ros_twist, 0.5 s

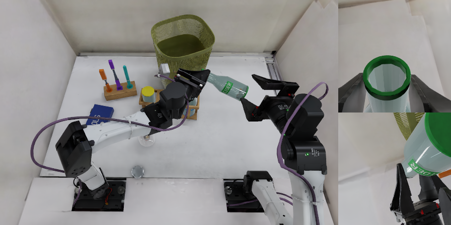R 237 -236 385, 95 18 -26, -29 16 -94, 89. L 331 -99 342, 92 -40 0, -9 -21 97, 34. Camera -167 14 940, 50 1 -87, 0 -100 -1

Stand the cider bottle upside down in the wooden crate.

right_twist: {linear: {x: 0.001, y: 0.000, z: 0.001}, angular: {x: -0.01, y: 0.00, z: 0.01}}
right_gripper: {position: 0.089}
left_twist: {linear: {x: -0.001, y: 0.001, z: 0.021}, angular: {x: -0.07, y: -0.02, z: 0.00}}
left_gripper: {position: 0.019}
